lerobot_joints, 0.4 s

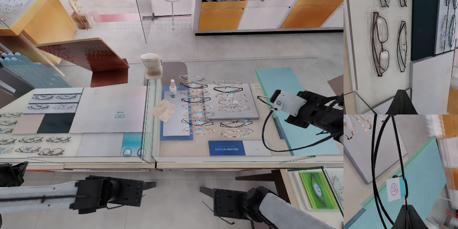R joints -32 77 45 -16 -22 -98, 334 -361 336, 72 0 -69, 67 -26 70, 2. L joints 98 136 80 -20 43 -9, 55 686 156, 65 27 -72, 73 8 68, 0. Camera 52 0 767, 43 8 -90, 9 -99 -4
{"right_j1.pos": -31.9, "right_j2.pos": 77.4, "right_j3.pos": 44.6, "right_j4.pos": -15.8, "right_j5.pos": -22.5, "right_j6.pos": -98.1, "right_grip.pos": 2, "left_j1.pos": 97.6, "left_j2.pos": 135.9, "left_j3.pos": 80.3, "left_j4.pos": -20.4, "left_j5.pos": 42.5, "left_j6.pos": -8.5, "left_grip.pos": 0}

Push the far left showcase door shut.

{"right_j1.pos": -38.8, "right_j2.pos": 89.0, "right_j3.pos": 52.9, "right_j4.pos": -14.0, "right_j5.pos": -26.8, "right_j6.pos": -102.7, "right_grip.pos": 0, "left_j1.pos": 93.4, "left_j2.pos": 136.7, "left_j3.pos": 79.1, "left_j4.pos": -17.0, "left_j5.pos": 44.0, "left_j6.pos": -12.9, "left_grip.pos": 0}
